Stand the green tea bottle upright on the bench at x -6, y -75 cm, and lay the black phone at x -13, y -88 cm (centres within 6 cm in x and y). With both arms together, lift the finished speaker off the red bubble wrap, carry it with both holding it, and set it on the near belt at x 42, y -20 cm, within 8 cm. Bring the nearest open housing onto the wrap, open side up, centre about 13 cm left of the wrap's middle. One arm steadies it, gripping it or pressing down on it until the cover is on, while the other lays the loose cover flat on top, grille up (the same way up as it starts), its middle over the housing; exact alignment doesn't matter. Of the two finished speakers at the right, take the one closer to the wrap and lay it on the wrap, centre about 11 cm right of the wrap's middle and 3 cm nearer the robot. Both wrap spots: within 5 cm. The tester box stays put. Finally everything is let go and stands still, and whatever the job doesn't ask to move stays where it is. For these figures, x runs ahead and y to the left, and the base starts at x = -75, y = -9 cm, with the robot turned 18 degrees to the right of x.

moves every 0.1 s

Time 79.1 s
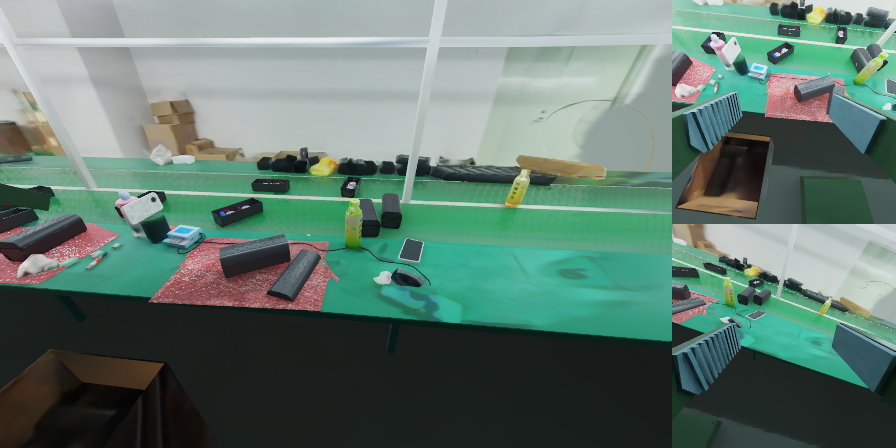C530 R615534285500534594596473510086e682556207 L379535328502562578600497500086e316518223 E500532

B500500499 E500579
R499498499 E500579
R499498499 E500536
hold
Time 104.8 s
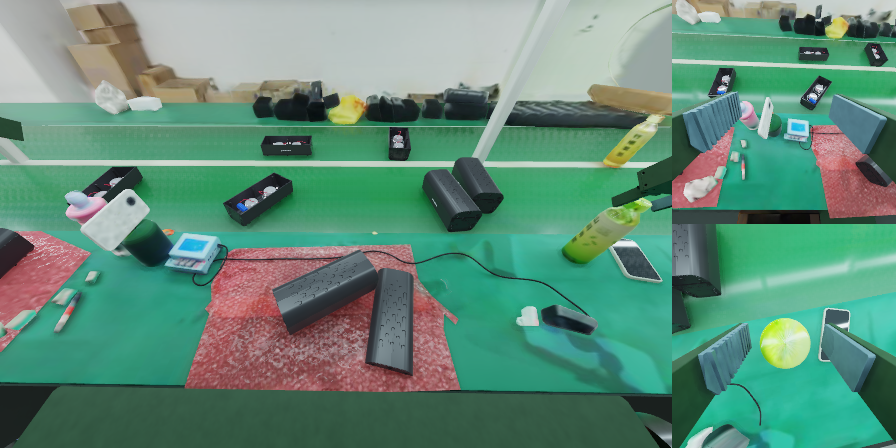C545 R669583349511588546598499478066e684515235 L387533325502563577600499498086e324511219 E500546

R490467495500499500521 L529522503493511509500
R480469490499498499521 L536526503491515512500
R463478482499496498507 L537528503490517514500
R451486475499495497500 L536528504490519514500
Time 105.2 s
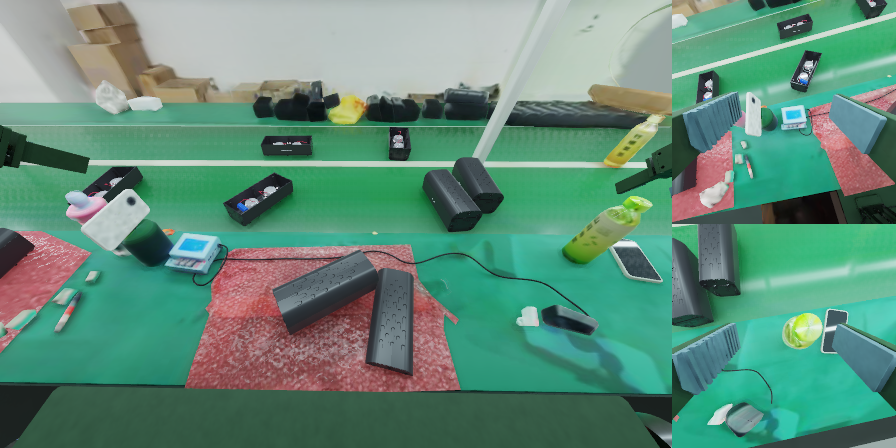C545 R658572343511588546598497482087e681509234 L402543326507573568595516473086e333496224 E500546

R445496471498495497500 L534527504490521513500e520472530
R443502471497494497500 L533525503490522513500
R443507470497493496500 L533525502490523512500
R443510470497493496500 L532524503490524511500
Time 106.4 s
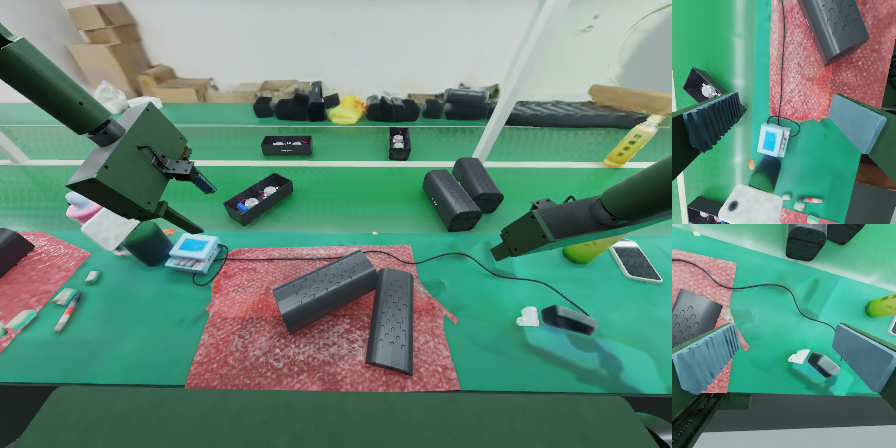C545 R583584314511592537597482515087e639473258 L443572329526595518500519402086e354486276 E500546

R439515485497491496500 L531523502494528499500
R439514485496491495500 L531523502495528499500
R437514487496492496500 L531523501496528497500
R437515487496492497500 L532524501495528496500
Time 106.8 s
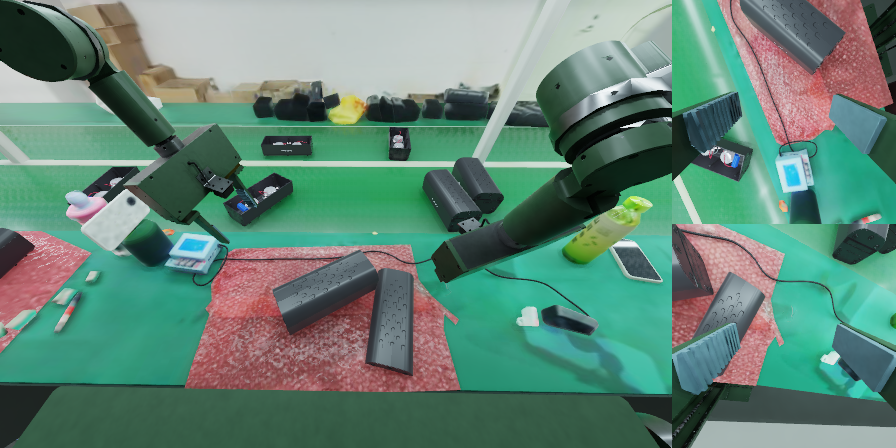C545 R557589309512593534594478528087e610468271 L457581330533594500459514410086e360495295 E500546

R437515488497492497500 L533525502496527495500
R437515488497492497500 L534525502496526494500
R437515489497493497500 L535526502497525493500
R437515490497493497500 L536527501497524492500
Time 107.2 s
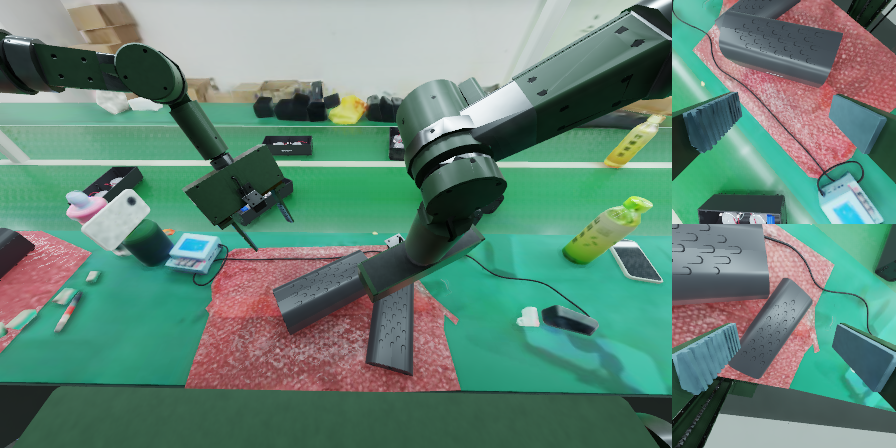C545 R529595306511594531589477538087e583471278 L471591331538591482429516432086e369509312 E500546

R437515490498494497500 L538527501497522492500
R438515490498495498500 L539528502498520492500
R451513492498496499500 L532523502499515493500
R464510494499497499500 L524518501499510495500
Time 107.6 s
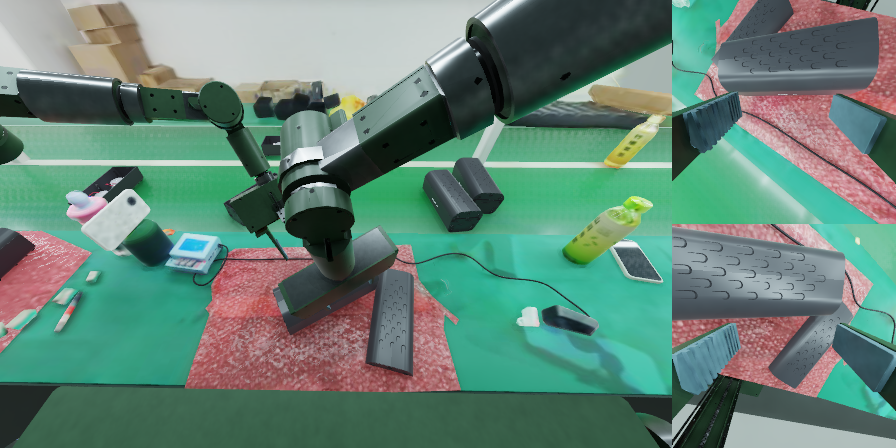C545 R506600303511595530586476544087e563477282 L486601331541586469416524452086e380522323 E500546

R481505497e485511508 L512510500499505498500
R495502499e497506508 L504504499
hold
hold
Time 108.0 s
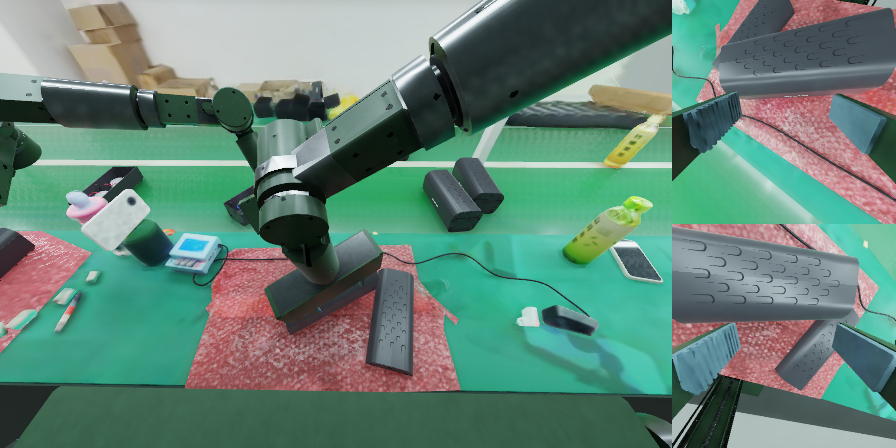C545 R503600303511595530586476545087e559480284 L488602331541585468414524454086e382525325 E500546

hold
R502510497 L502510498
R505520493499499500500 L503520496
R505525494 L503525496500499500500
R504527496e491514514 L502526498500498499500
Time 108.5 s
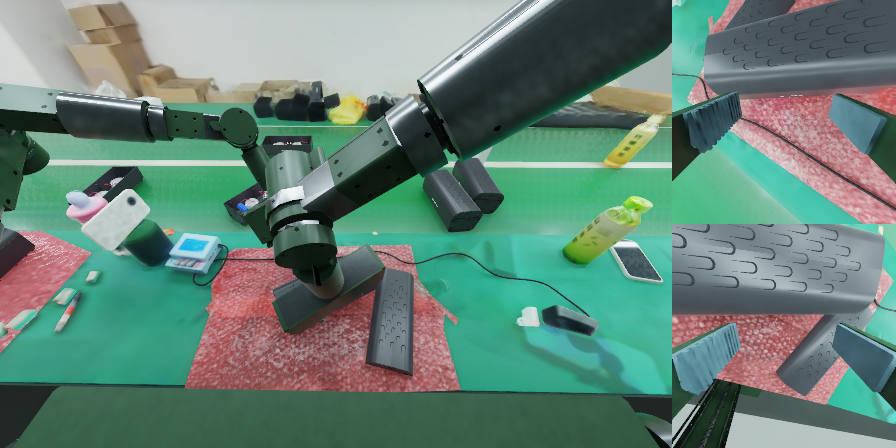C545 R505608301511595529586476546087e557483285 L489610330542585468415525453086e383528326 E500546

R502528497e490518517 L501526499
R500528498 L500526500
R500526500 L500524499
R500524501 L501522498
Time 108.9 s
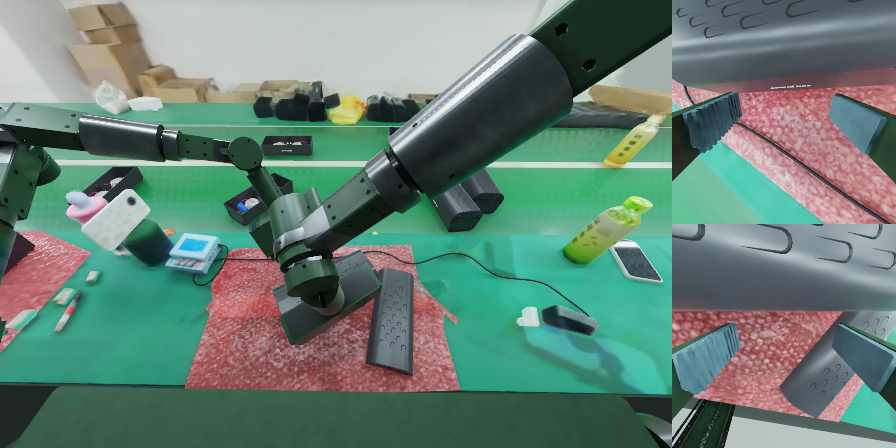C545 R505619301511595529585476546087e552489290 L489620330543585469416525452086e383533328 E500546

R497513505e499517518 L503510494
R495502508e506516522 L504500491
R494498507 L504497492
R495498506 L504496494
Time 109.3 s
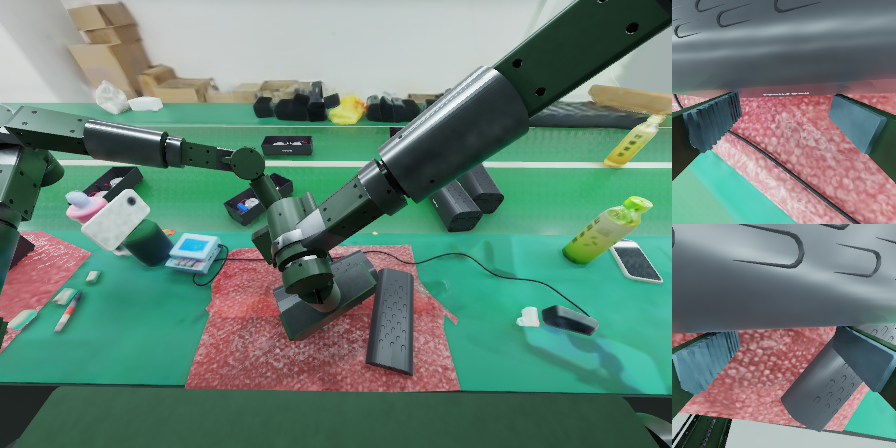C545 R504621303512595528586475546087e552494296 L490622327542585469416524452086e384533328 E500546

R498499504e504506509 L502497497
R499499502e504505508 L501499498
hold
hold
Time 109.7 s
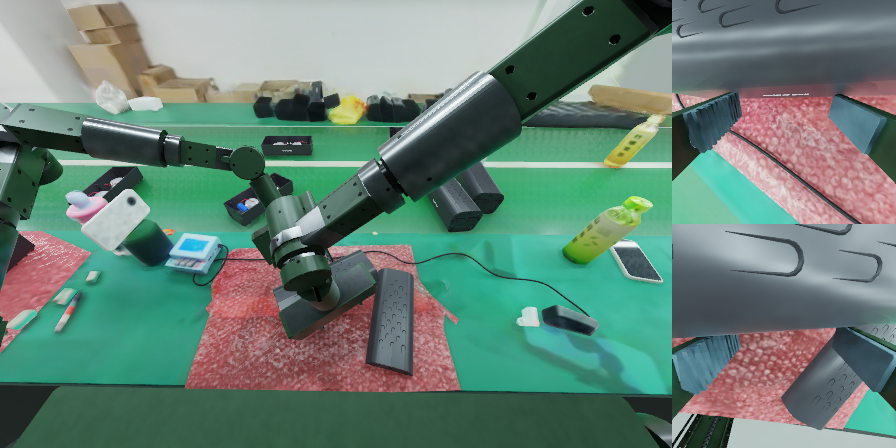C545 R504621303513595528586476545087e554495298 L490621327542585469416524452086e384532328 E500546

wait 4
R498500502 L501499498
R498500503 L501499498
R498490503 L501489498
R498480502e515500509 L501479498
R499479510501496501500e520502514 L501479505500498500500
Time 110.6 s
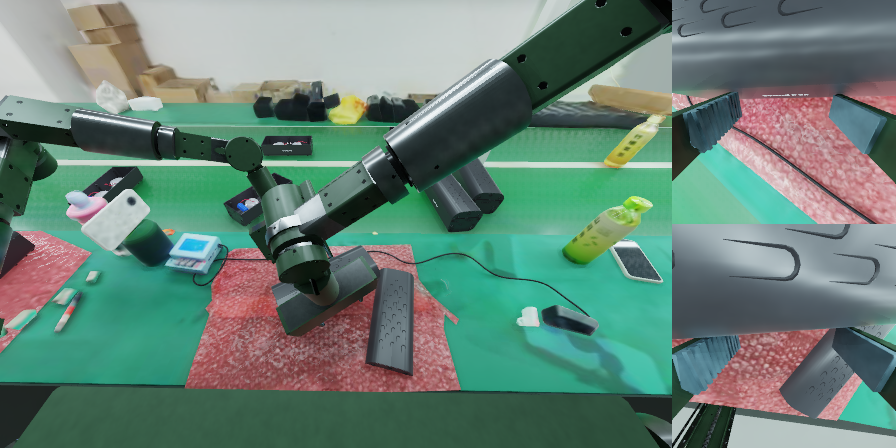C545 R504617304513595528586475545087e557495300 L490616328542585470416524451086e383530327 E500546

R499482517501494501500 L500482512500496500500
R500487532502490501500 L499487525500493499500
R501491544503488502500 L497491536500491499500
R502494550503486502500 L497494540499488500500
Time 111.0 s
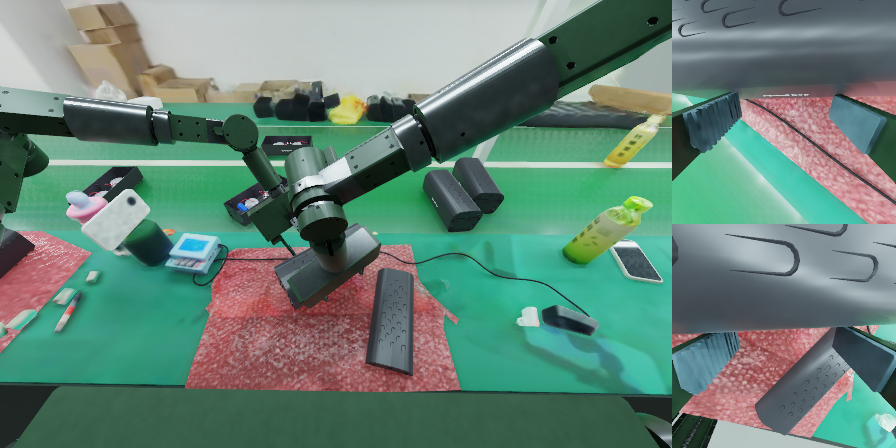C545 R505612317507595531580475555087e567496305 L489611340545586475422524442086e382528326 E500546

R502496551503484502500e534513523 L497495539499487500500
R502498550504483503500e536515523 L497497538500486499500
R502498549504483504500 L497498537500485499500
R502499549503482504500 L497498536500485499500
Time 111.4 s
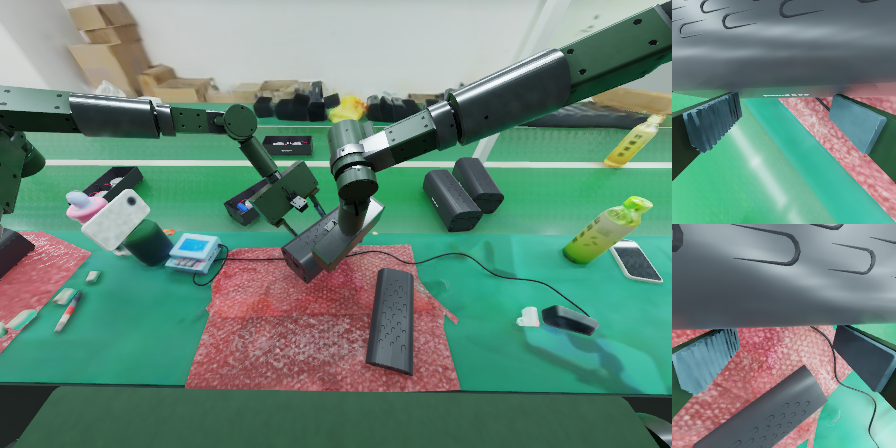C545 R508611338496593536566476571087e582501313 L487611356549586485436524427086e382528326 E500546

R501499548503482504500 L497498535500485499500
R501500547503482504500 L498499534500485499500
R501500548503482504500 L499499533500485500500
R501500548502482504500 L499500534500485500500
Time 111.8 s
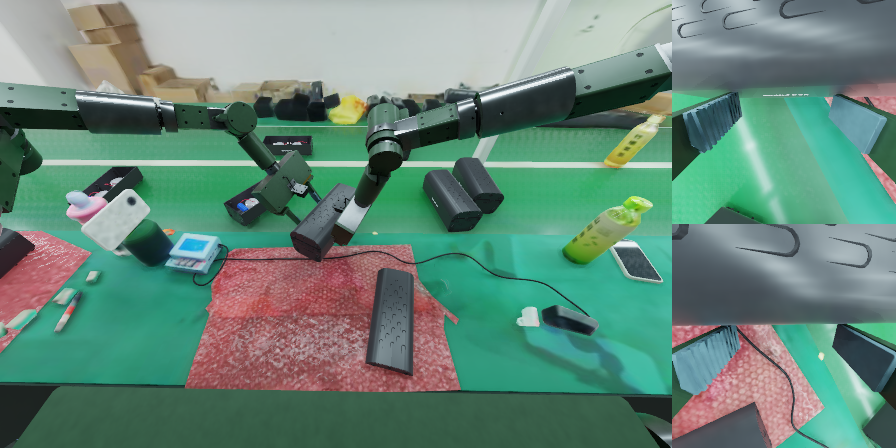C545 R510612358482592536548476585087e596510320 L485611371551586496455523414086e383527326 E500546

R500500547502482505500 L500500534501485499500
R499500548502482505500 L500500534501485499500
R499501548502482505500 L500500535501485499500
R498503547501483505500 L501501536500486499500
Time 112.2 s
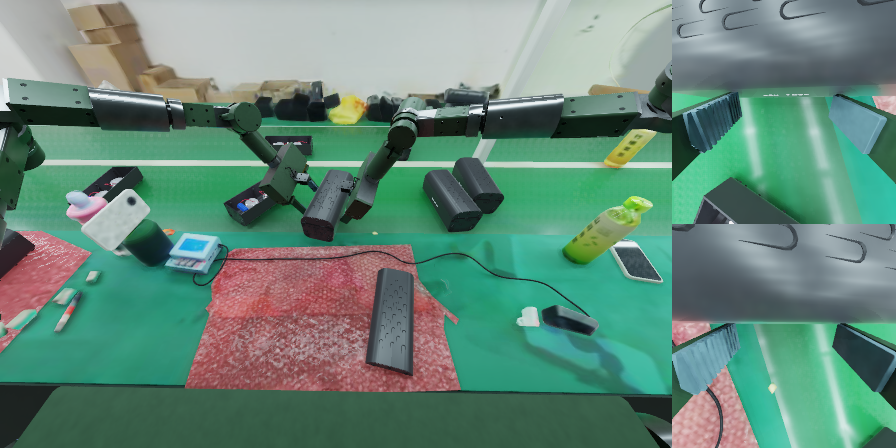C545 R511612380468589532526476593087e607525325 L484612386551586509477524406086e387526327 E500546

R498503549501485505500e507538511 L502502537500487500500
R497505549501485505500 L502504538501488500500
R497506549500486504500 L502505539501489500500
R496510539500490503500 L503508533501492499500
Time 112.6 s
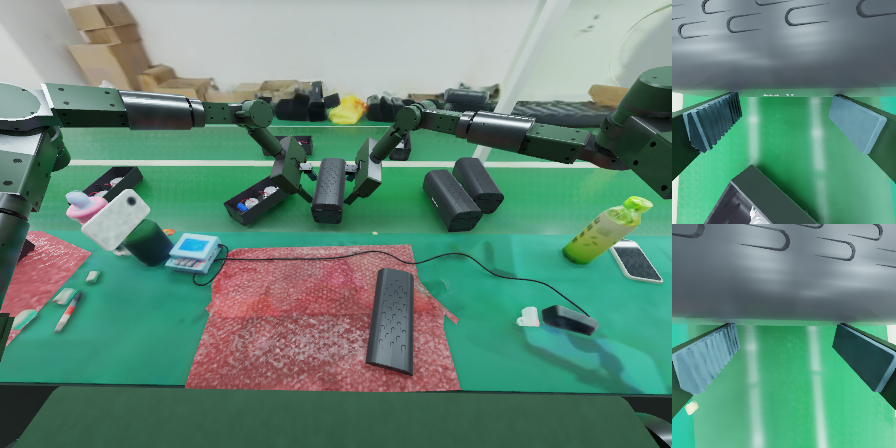C545 R512614401458587526508475597087e606540330 L484614403548586519495524403086e395529330 E500546

R495512529500493503500 L503512525500494499500
R496515515500495502500 L503516513500497500500
R496518503 L504518503
R496515498 L502515500
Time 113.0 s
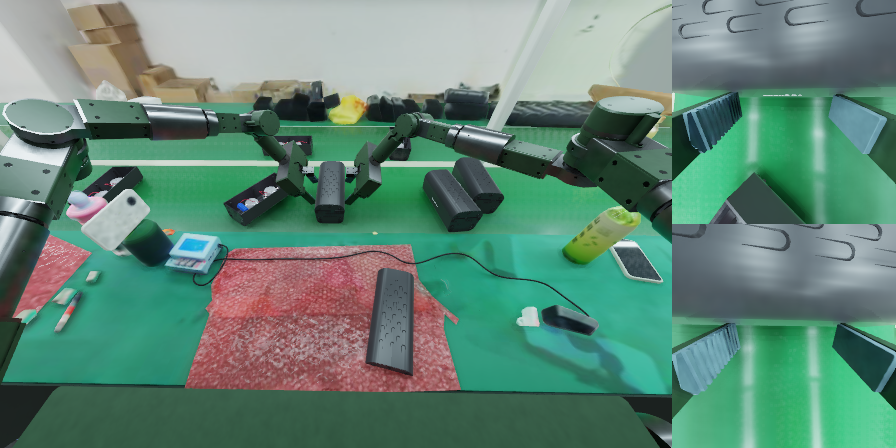C545 R512621407456587524504476597087e602548331 L484621408547586521499524403086e399534331 E500546

R496511498 L502511500
R496506498 L503505499
R496501498 L503501499
R497499498 L502499500
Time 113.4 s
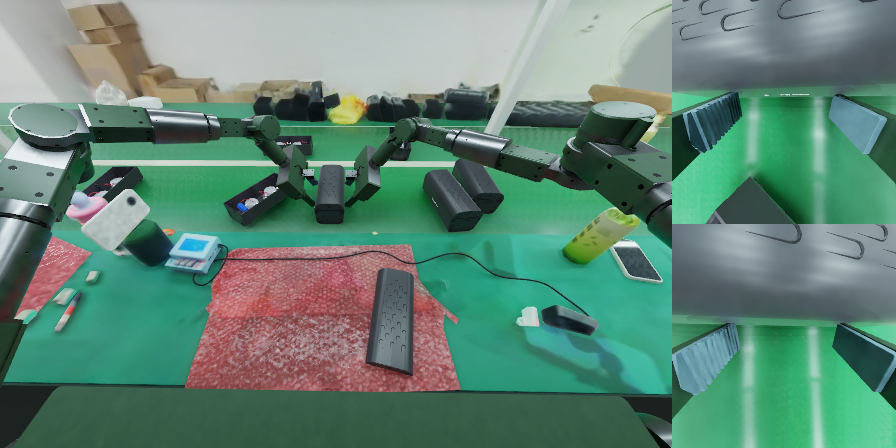C545 R511623407456587523505476597087e602550331 L484623408547586521499524403086e399535332 E500546

R496499498 L503499500
R496499498 L503499499
R497499498 L503499499
R497498498 L502499500
R496498498 L503499500
R506497499 L493498500
R517496500 L484497501
R512482500 L487487501
R506469501 L492478501
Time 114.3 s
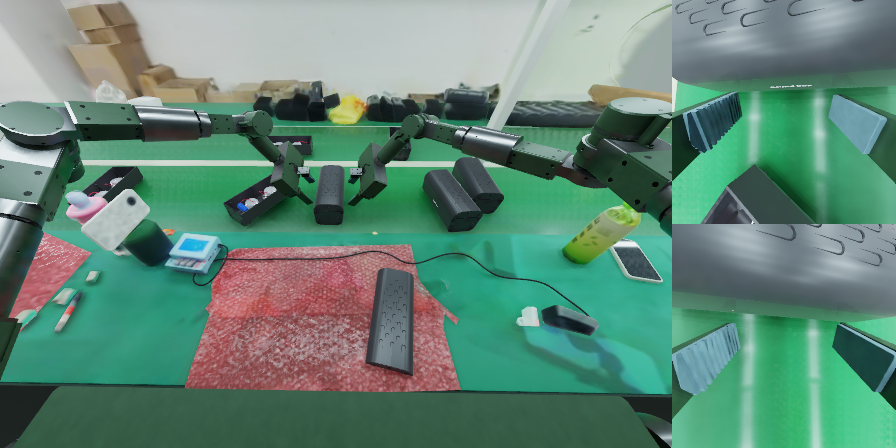C545 R514619406454586522502476597087e606547331 L480619408548585521498525403086e395534331 E500546

R495454499501504502500 L492469501501501500500
R489446498501507503500 L491466500501503502500
R478455495502508503500 L476470502502506504500
R468467493502509503500 L464476502502509505500
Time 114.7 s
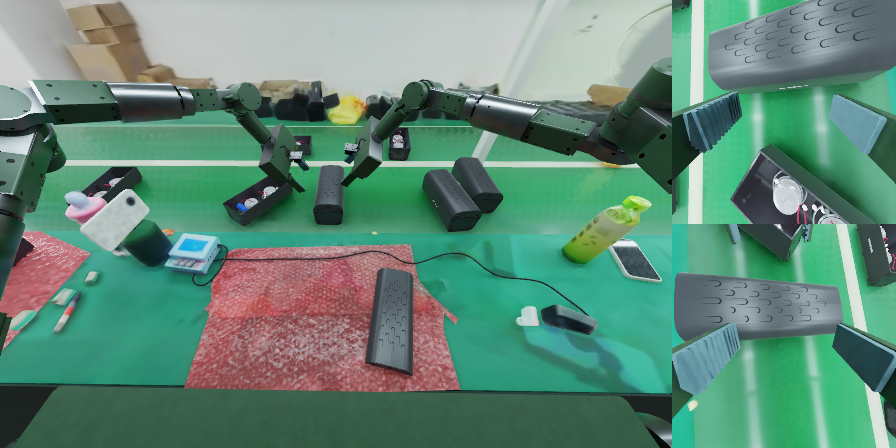C545 R508599405453583529515475596087e604536329 L474607407547587518490526404086e391528329 E500546

R455483489503510504500 L454485502502511507500
R446494487503512505500 L450492502503513508500
R443505484503513506500 L449496503503514508500
R443512485504513506500e456486494 L450499503502515507500
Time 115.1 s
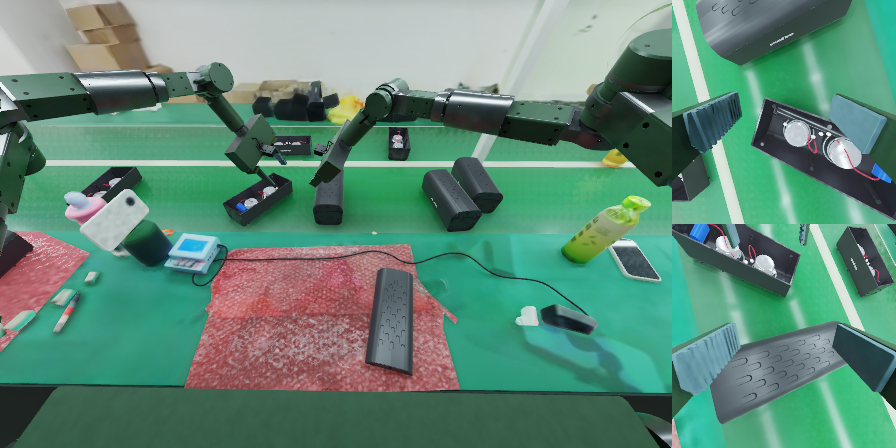C545 R486598400453578542536474590087e590530328 L453603409540591514467528410086e384528327 E500546

R443517485504512506500e450489492 L450502502502515507500
R442518484503512507500 L449504502501514507500
R443520484503510507500 L450505502501512506500
R443519484503509506500 L452508501501511505500
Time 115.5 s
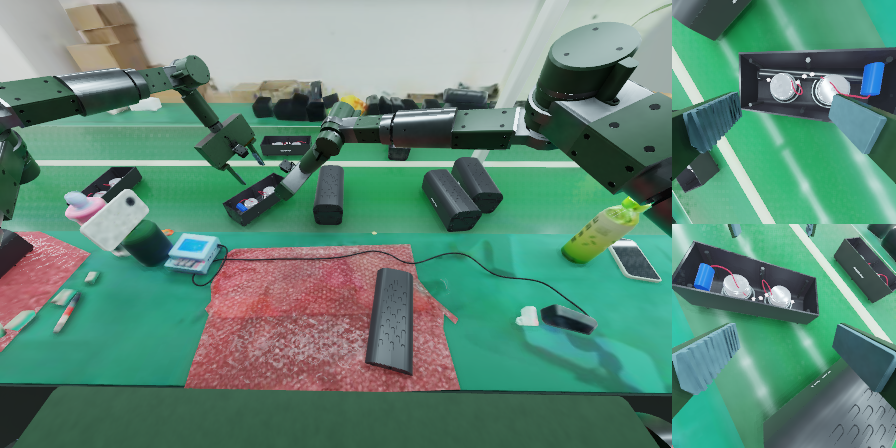C545 R462606395454571554555475580087e569528324 L432604410533594509446527420086e380532327 E500546

R453516486502506504500 L465512501500507504500
R463513488502503503500 L478514501500504502500
R482506495 L490509500
R494502497e498507501 L497503500
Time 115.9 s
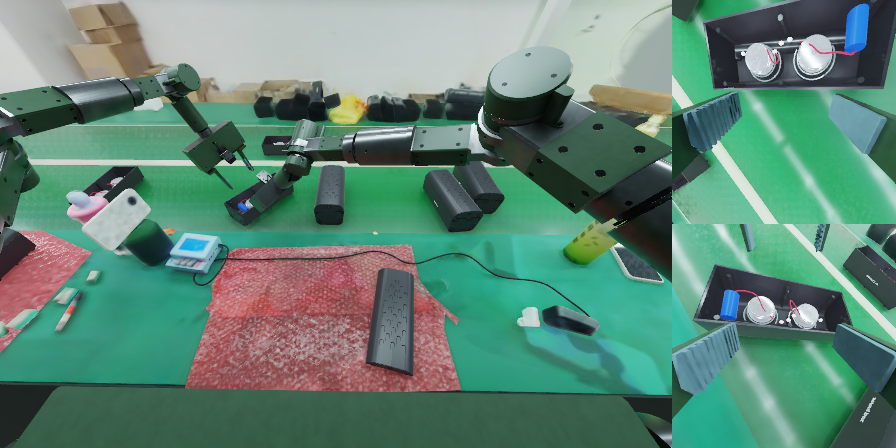C545 R449609391454568557559476577087e556532320 L423609411531595507441525423086e377535327 E500546

Re503506503
hold
hold
hold
R498512499500499500500 L498511500500499500500
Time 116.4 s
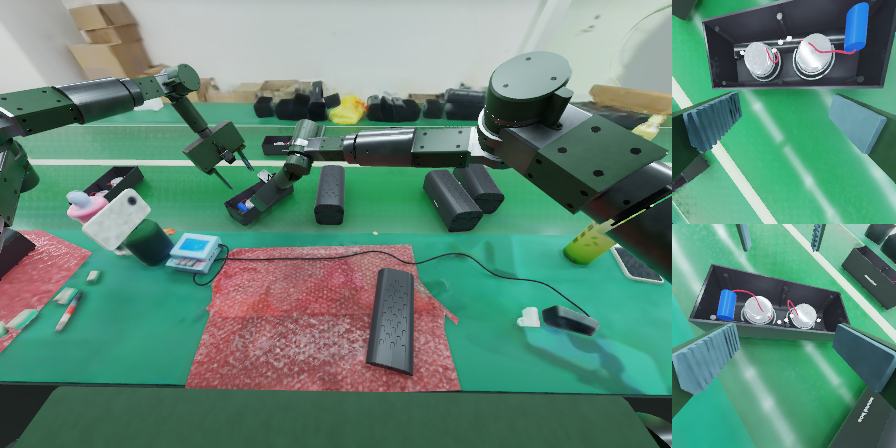C545 R450610392454567557559475577087e556534321 L423609411531595508441525423086e377535327 E500546

R495523498500498500500 L495521501499497501500
R496529497 L495527500
R497530497 L498528500
R499528499e500527505 L500526499
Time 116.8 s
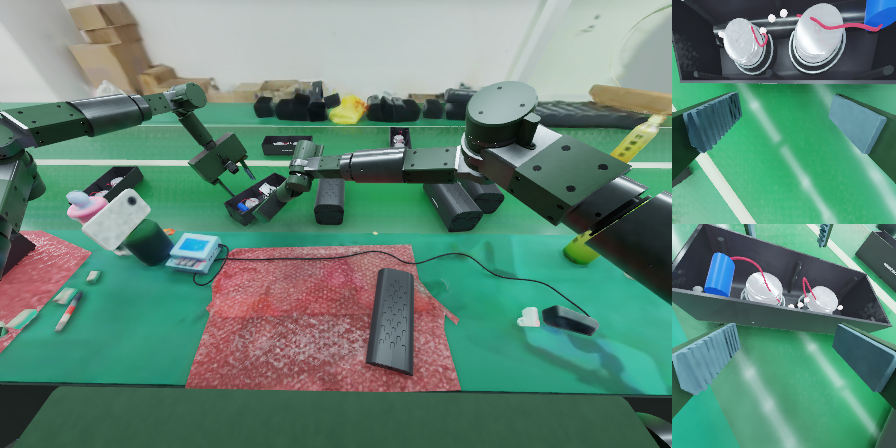C545 R448621391453568557558475578087e555540322 L422619411530595507443524421086e376539327 E500546

R499526500e502529505 L502524498
R495514503 L506512495
R491501505 L509502493
R491495504 L508498494
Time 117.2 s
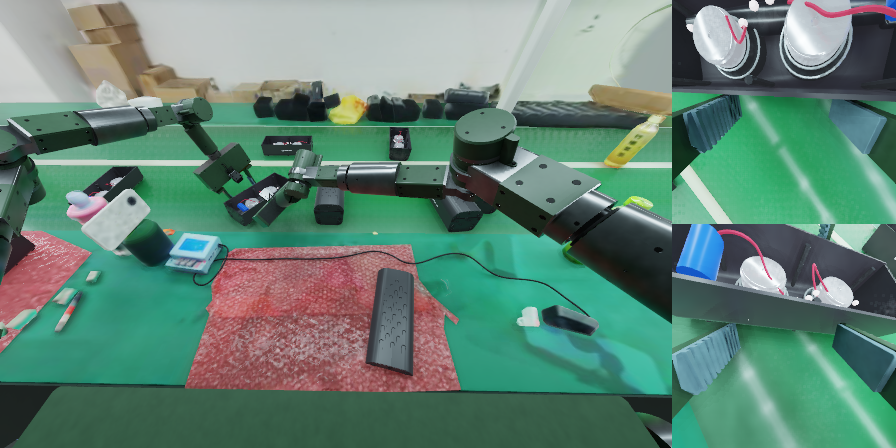C545 R446626393453568557558475578087e553548322 L424625409529595507443523421086e375541327 E500546

R492495503 L507497495
R496498502e499509500 L504498497
R498499500e502507501 L503498499
L503499499
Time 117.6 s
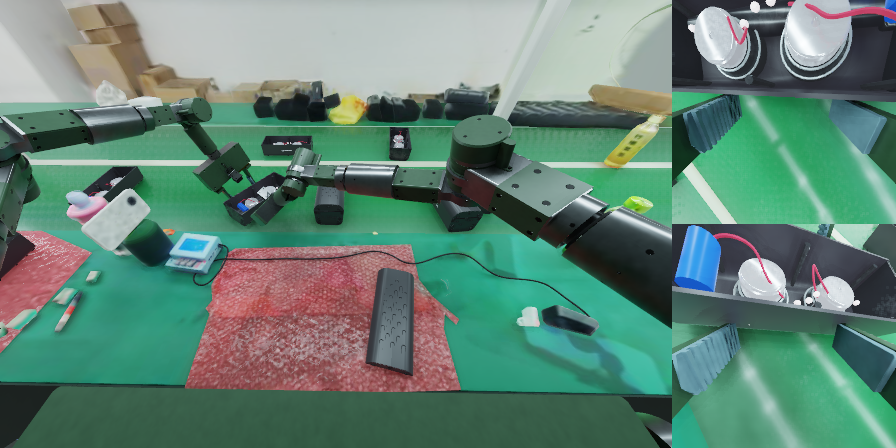C545 R445625393454568557559476577087e553550322 L423624409528596508444523420086e374540327 E500546

L503500498
L504500498
L504499499
L503499499
L503500498
L503500498
L503499499
L504499499
R499490500 L504490498
R499480500 L503481498
R500467498500498498500 L504468495500500498500
